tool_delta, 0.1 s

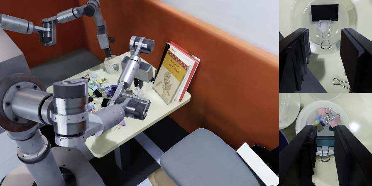R -8 853 961, 6 98 21, 88 5 -48, 17. L -180 820 1192, 14 99 2, 10 0 -99, 30. Camera 939, 0 69 72, 100 1 0

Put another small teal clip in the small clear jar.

R507500501501502497493 L500500500500500500499
